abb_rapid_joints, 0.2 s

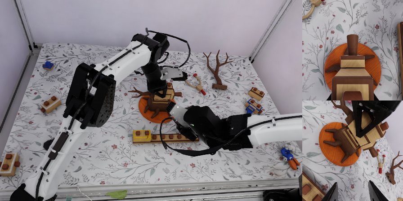R joints 67 107 64 -8 40 -11, 288 -44 103, 79 16 -59, 56 -55 62, 49. L joints -36 146 138 -67 23 51, 405 16 94, -2 -47 -88, -100 2 1, 31. Camera -122 206 699, 62 -18 -77, -10 -98 15
T_ROB_R: MoveAbsJ [67.3,107.1,63.9,-8.1,40.2,-11.0], vmax, fine, tool0;
T_ROB_R: g_MoveTo 49.0;
T_ROB_L: MoveAbsJ [-36.5,145.8,138.4,-67.0,22.5,50.6], vmax, fine, tool0;
T_ROB_L: g_MoveTo 31.1;

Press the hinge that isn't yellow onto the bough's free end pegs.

T_ROB_R: MoveAbsJ [67.4,107.2,64.2,-8.2,40.4,-10.9], vmax, fine, tool0;
T_ROB_R: g_MoveTo 49.7;
T_ROB_L: MoveAbsJ [-36.5,144.8,136.3,-65.3,22.3,50.3], vmax, fine, tool0;
T_ROB_L: g_MoveTo 18.2;
